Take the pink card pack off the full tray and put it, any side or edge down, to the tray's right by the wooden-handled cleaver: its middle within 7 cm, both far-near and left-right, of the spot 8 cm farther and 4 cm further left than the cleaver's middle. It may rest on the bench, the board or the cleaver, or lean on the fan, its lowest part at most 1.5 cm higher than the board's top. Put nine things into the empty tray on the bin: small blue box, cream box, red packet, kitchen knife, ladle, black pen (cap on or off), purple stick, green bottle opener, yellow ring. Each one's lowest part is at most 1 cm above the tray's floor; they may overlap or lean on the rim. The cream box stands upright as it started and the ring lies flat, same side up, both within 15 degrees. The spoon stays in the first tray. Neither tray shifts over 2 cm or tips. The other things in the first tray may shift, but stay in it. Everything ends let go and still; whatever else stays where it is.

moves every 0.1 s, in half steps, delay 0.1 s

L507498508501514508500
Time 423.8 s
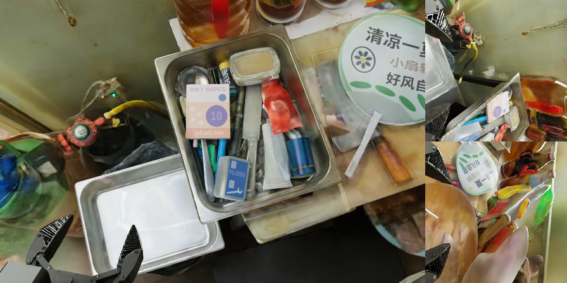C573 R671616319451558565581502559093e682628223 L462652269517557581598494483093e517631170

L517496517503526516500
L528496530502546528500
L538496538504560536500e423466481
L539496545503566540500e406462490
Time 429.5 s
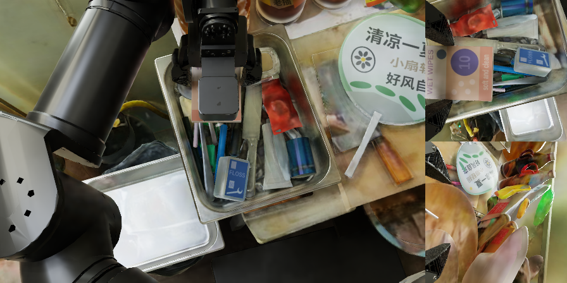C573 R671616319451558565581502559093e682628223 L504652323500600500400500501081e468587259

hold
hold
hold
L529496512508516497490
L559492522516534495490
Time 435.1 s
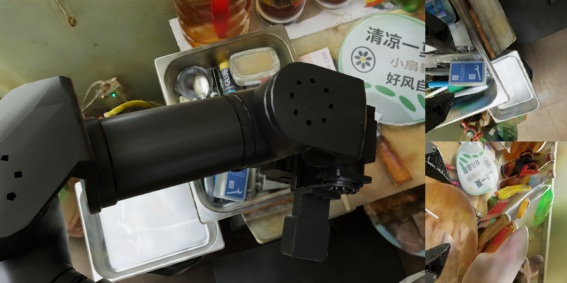C573 R671616319451558565581502559093e682628223 L516662285466594505407466515064e463573256

Le502490504
hold
hold
hold
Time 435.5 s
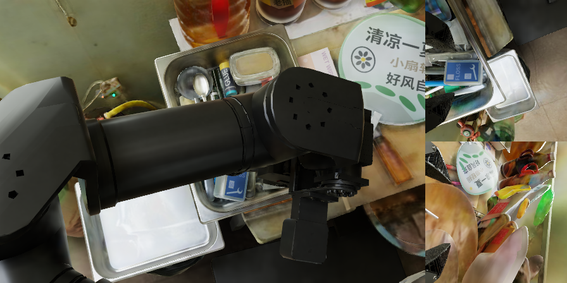C573 R671616319451558565581502559093e682628223 L516662285466594505407466515064e463573256

L494522502
L484546503
L478554501
L480550497
L484538499
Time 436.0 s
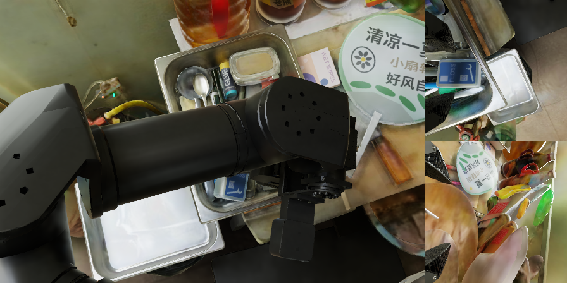C573 R671616319451558565581502559093e682628223 L514670286466594506407466515064e463575256

L486530497
L492516499
L496506498e500492502
Le500490502
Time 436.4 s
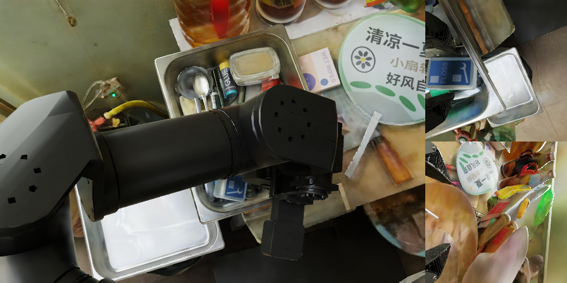C573 R671616319451558565581502559093e682628223 L512675286466594505407466515064e463577256

hold
hold
hold
L500500500500502500475
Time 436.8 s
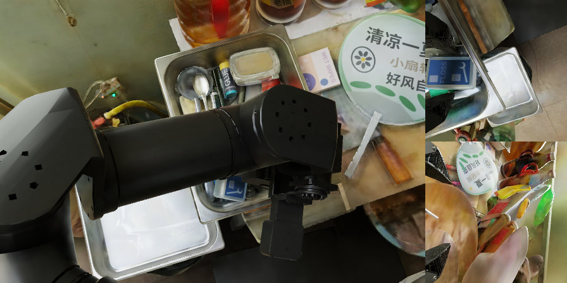C573 R671616319451558565581502559093e682628223 L512675286466594505407466515064e464576256

L500500500500502500475
L500500500500502500480
L500500500500500500487
L498500500500500500487
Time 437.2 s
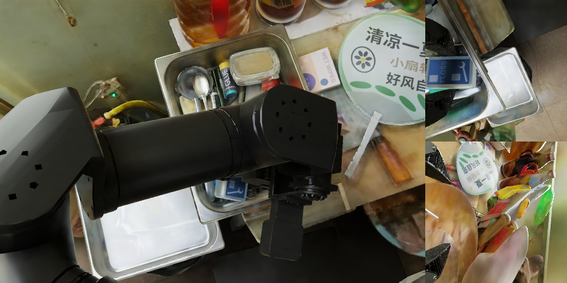C573 R671616319451558565581502559093e682628223 L512675286466594505407466515053e464576256

L498500500500500500487
L504482498
L510464497
L504446502
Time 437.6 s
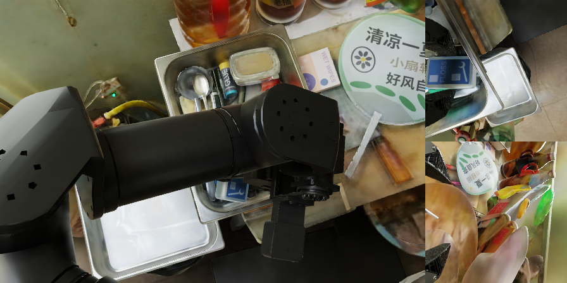C573 R671616319451558565581502559093e682628223 L513672285466594504407466516053e463574256

L492440505
L477428509
L471418508
L473430510
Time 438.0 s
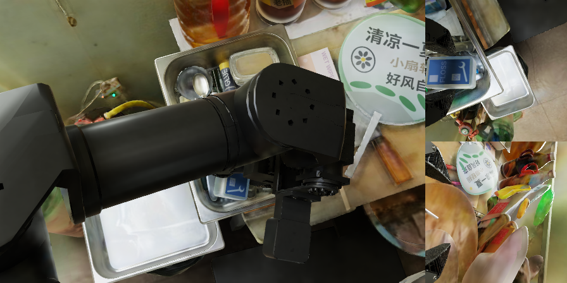C573 R671616319451558565581502559093e682628223 L510660284466594504407466516053e461570253

L479450509
L490474503e497472490
L496490504e500480498
L496498502
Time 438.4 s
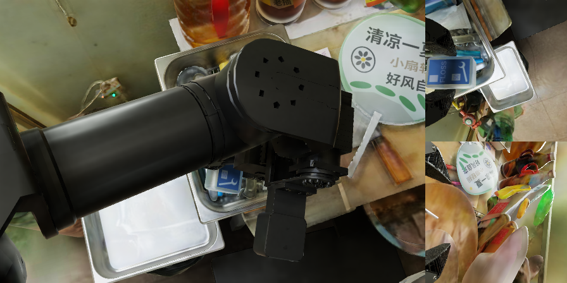C573 R671616319451558565581502559093e682628223 L507652285466594505407466515053e459564249

hold
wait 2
L471500490
L441500480
L402500464
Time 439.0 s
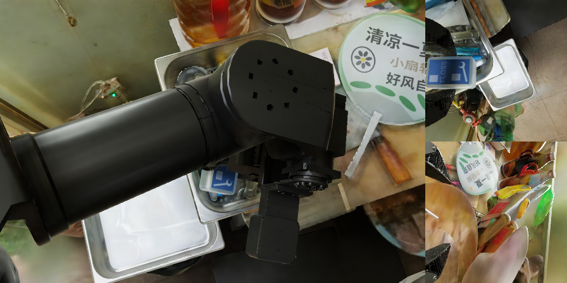C573 R671616319451558565581502559093e682628223 L504652284466594505408466516053e457564245

L379500454
L373526450
L379550450
L415588450499482478490
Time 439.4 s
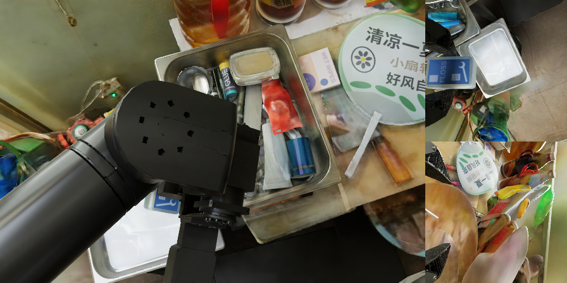C573 R671616319451558565581502559093e682628223 L478657275466594507408465517053e451569221

L447616457501466458490
L472630466501460458490
L492638471499464460490
L506642472499466458490
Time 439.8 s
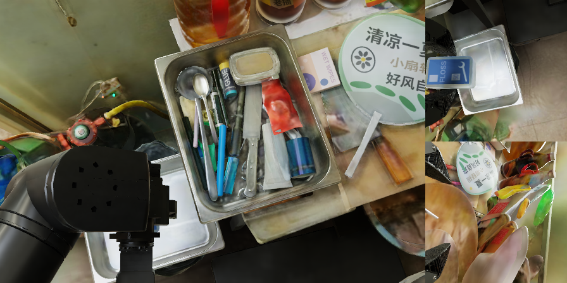C573 R671616319451558565581502559093e682628223 L473682271496600504400496494053e450575209

L504642472499466460490
L512642477496474470490
L517644479495482478490
L531642486497492490490e513568575
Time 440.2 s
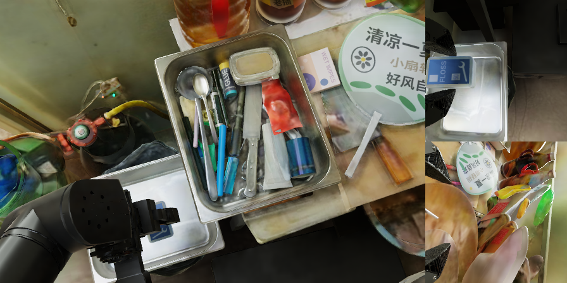C573 R671616319451558565581502559093e682628223 L476706269518598507405519476053e451579215

L537642484e524586568
L552630501
L554618503
L536588502
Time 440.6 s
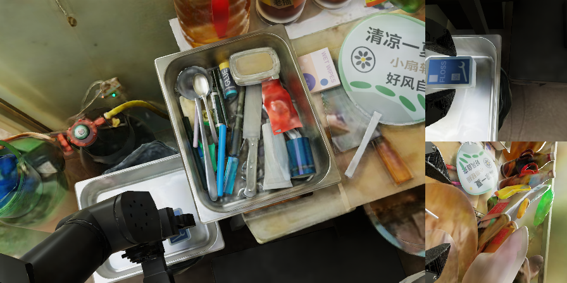C573 R671616319451558565581502559093e682628223 L484735270520598507406521473053e456594230

L526566500
L514554499
L512552499
L510548499
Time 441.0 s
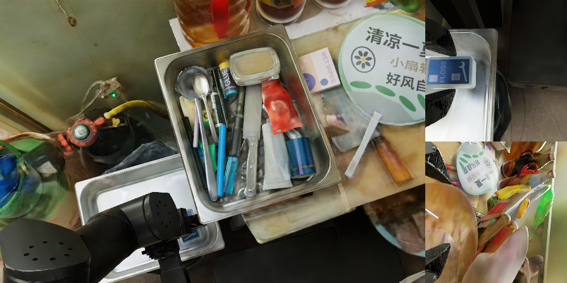C573 R671616319451558565581502559093e682628223 L488746270520598506406521474053e462603237

L510546499
L506528498e516528499
L502512498e506514492
hold
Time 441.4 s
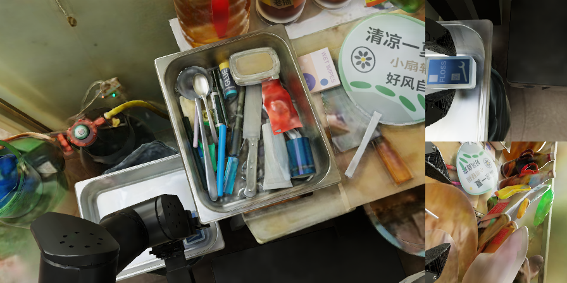C573 R671616319451558565581502559093e682628223 L490752270520598506406521474053e466608239

L494500500
L496500498
L496500498
L496500498
L496500498
hold
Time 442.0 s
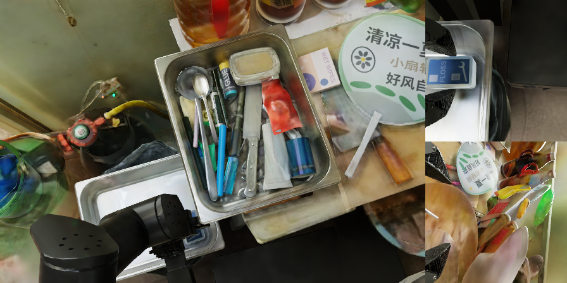C573 R671616319451558565581502559093e682628223 L490752270520598506406521474053e466609239

hold
hold
hold
L500500500500500500514
L500500500500500500511
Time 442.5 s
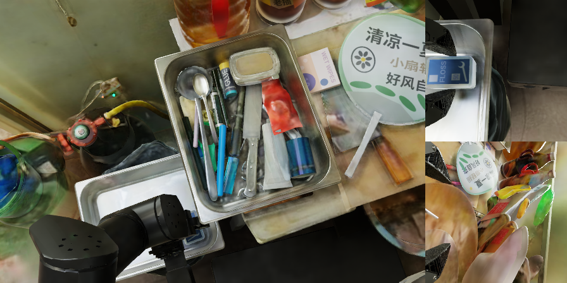C573 R671616319451558565581502559093e682628223 L490752270520598506406521474054e466609238

L500500500500500500509
hold
hold
hold
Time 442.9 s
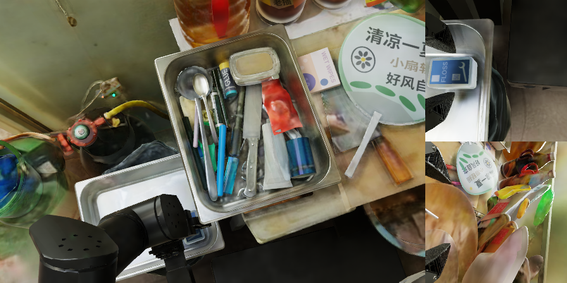C573 R671616319451558565581502559093e682628223 L490752270520598506406521474063e464607237

hold
L494468498
L486436497
L466400502502494498500
L452378503502488498500
L439370506504484498500
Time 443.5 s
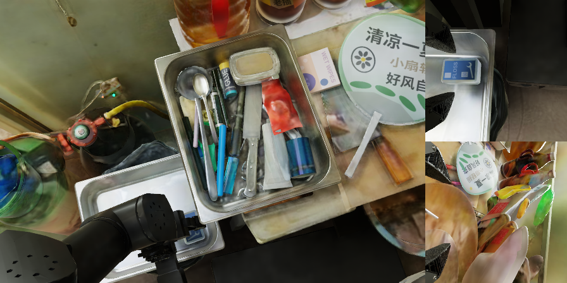C573 R671616319451558565581502559093e682628223 L483735268520598505407520470063e457596229

L441370510506484498500
L445370519504484498511
L450368527504484498511
L459366549508468499509
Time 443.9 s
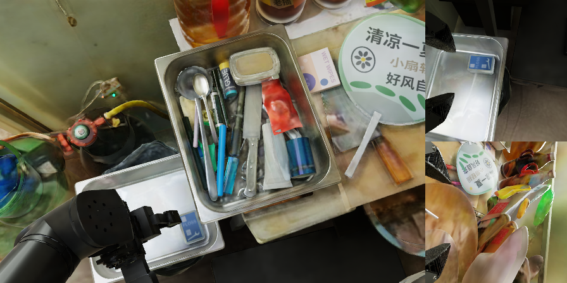C573 R671616319451558565581502559093e682628223 L472710269520598508411522460070e451582213

L464366560510450497500
L472368562510450497500
L472372564510456497500
L476370569510458497500
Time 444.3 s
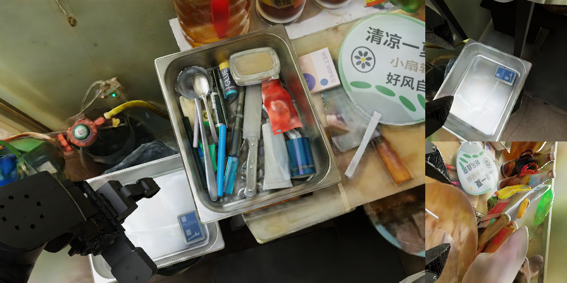C573 R671616319451558565581502559093e682628223 L466684279518597519430526434073e451574201

L474370568510456499500
L493376576510454497500e506468476
L511382583510450497500e503470492
L549406585508452499500
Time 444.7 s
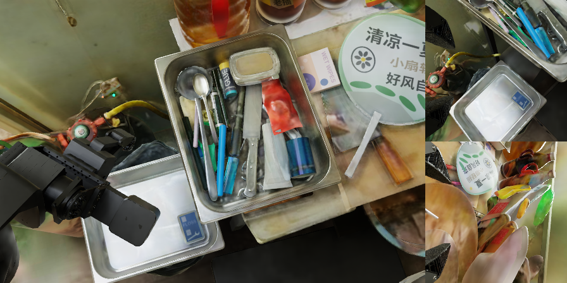C573 R671616319451558565581502559093e682628223 L463660294511595529458531415073e452571197

L576424591508456497500
L610456591508464495500
L621476590508468497500
L635494581504472494500
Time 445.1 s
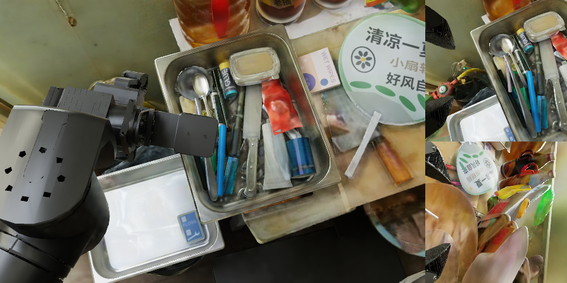C573 R671616319451558565581502559093e682628223 L478650312500593536488536408073e452574210

L637498581504474494500
L633498581506474496500
L633500579504474496500e569574679
L614510563502476496500e579566647
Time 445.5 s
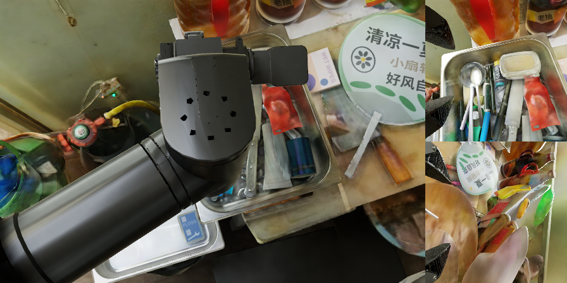C573 R671616319451558565581502559093e682628223 L501648328493592540509540409073e457583240

L595522550502478494500
L572538539500488498500
L564548534
L547556523
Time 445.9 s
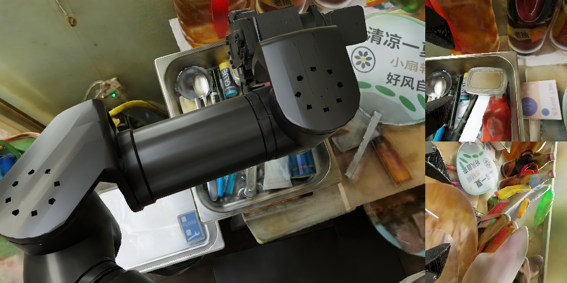C573 R671616319451558565581502559093e682628223 L517655338491591540519541411073e470593259

L535556516
L520534505
L510512501e508518499
L504498502e502510496
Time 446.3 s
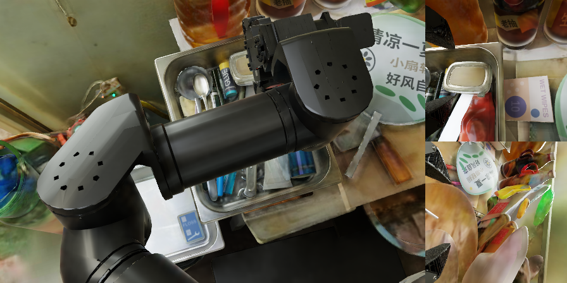C573 R671616319451558565581502559093e682628223 L520661340491591540519541411073e475598262

L506504498
L506500500
L504500500
L504500500
L504500500
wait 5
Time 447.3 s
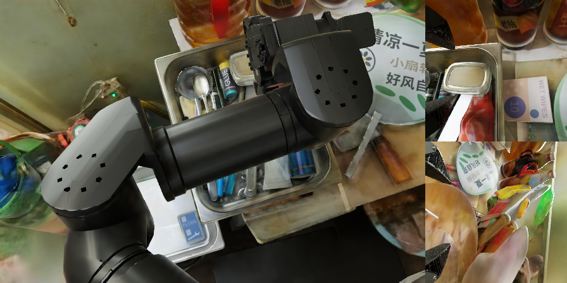C573 R671616319451558565581502559093e682628223 L521662339491591539519540410073e476599262

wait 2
L504524506
L505550512
L504560504
L502554498
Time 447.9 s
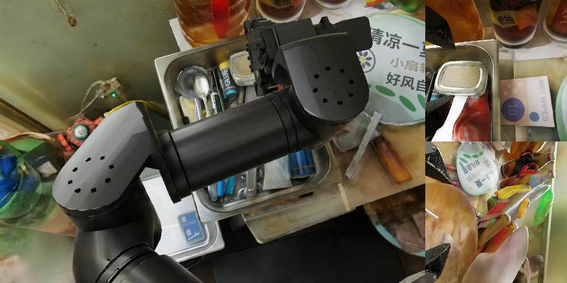C573 R671616319451558565581502559093e682628223 L522669341491591540519541411073e478603261

L502542498e509536481
L502534498e509532483
L500520496
L500506498
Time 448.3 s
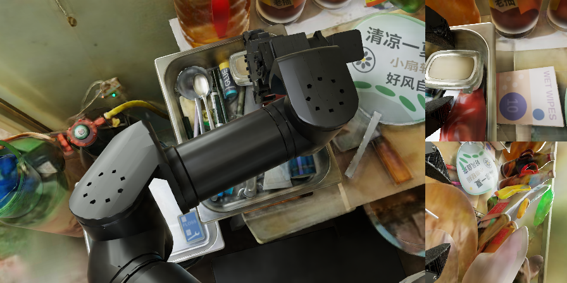C573 R671616319451558565581502559093e682628223 L522675341491591540519541411074e479609259

hold
hold
L500502498500502500471
L500502498500502500471
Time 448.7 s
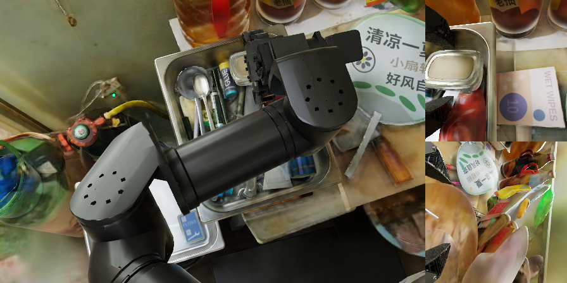C573 R671616319451558565581502559093e682628223 L522675342491591540519541411072e479609259

L500504496498500500476
L498504494498500500478
L498504494498500500478
L498504494498500500478
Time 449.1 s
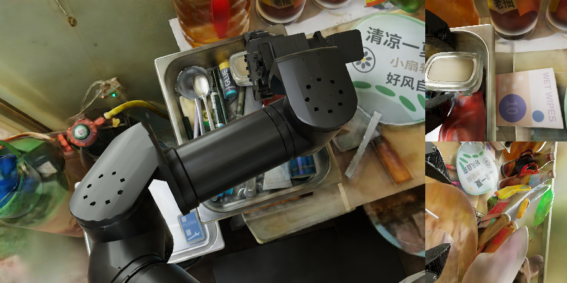C573 R671616319451558565581502559093e682628223 L522675342491591541518542411067e479609259

L498480494
L498454494
L494418496
L490400493
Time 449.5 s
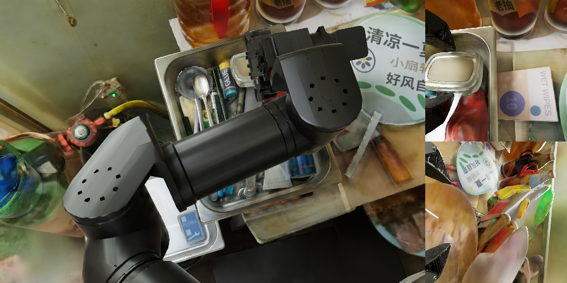C573 R671616319451558565581502559093e682628223 L522667339492592538519539410067e477605260

L488408495e480458507
L490424495e484470503
L494462498
L496482506
